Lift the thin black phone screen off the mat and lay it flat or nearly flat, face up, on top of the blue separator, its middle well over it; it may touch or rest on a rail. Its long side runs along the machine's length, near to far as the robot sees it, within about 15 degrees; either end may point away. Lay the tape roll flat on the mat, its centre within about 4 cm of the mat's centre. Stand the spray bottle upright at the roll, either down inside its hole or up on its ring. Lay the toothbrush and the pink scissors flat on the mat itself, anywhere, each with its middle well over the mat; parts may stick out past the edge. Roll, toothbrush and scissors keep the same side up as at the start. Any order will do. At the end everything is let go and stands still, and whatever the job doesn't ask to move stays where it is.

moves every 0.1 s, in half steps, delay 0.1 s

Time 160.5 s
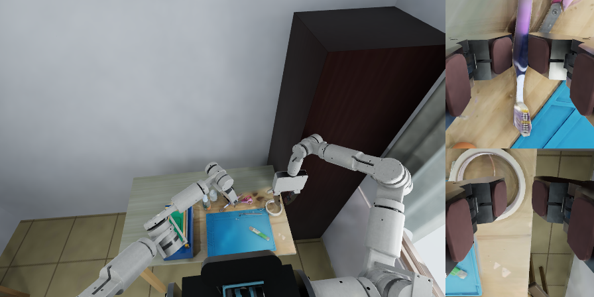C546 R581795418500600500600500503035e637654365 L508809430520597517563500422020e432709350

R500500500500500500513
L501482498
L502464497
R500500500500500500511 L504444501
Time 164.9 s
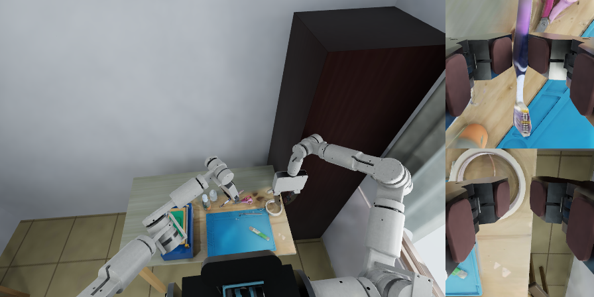C546 R581795418500600500600500503039e637654365 L508796430520596517563501422020e432704352

hold
hold
R500500500500500500507
R500500500500500500505
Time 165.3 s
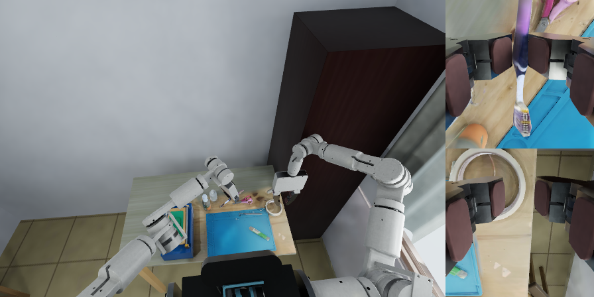C546 R581795418500600500600500503044e637654365 L508796430520596517563501422020e432704352

hold
R500500500500500500505
R500500500500500500510
hold
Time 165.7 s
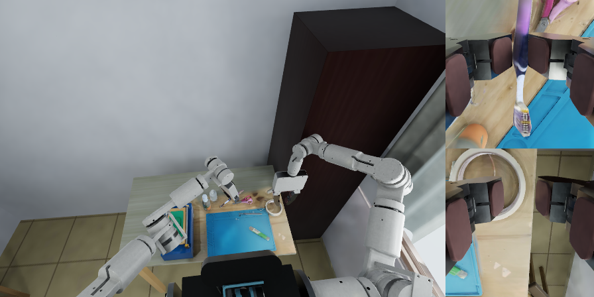C546 R581795418500600500600500503042e637654365 L508796430520596517563501422020e432704352

hold
R500500500500500500512
hold
hold
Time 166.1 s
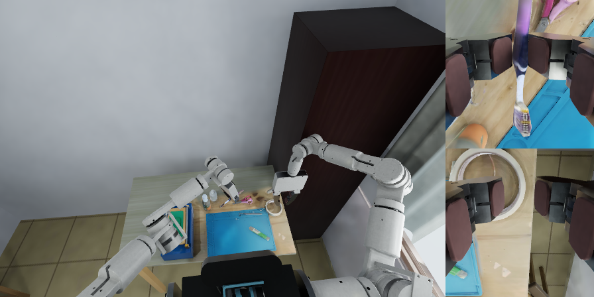C546 R581795418500600500600500503039e637654365 L508796430520596517563501422020e432704352

R500500500500500500507
hold
hold
R500500500500500500505
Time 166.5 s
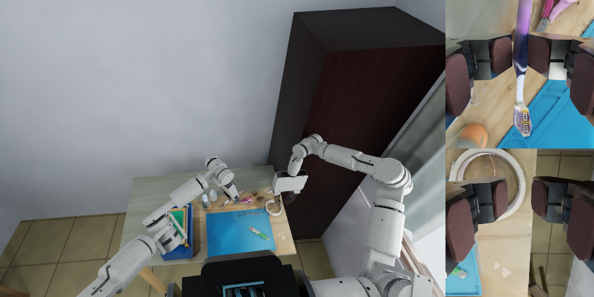C546 R581795418500600500600500503036e637654365 L508796430520596517563501422020e432704352

R500500500500500500508
hold
hold
R500500500500500500511
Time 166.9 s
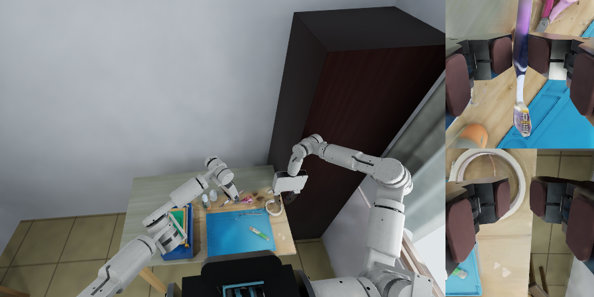C546 R581795418500600500600500503038e637654365 L508796430520596517563501422020e432704352

hold
hold
R500500500500500500508
hold
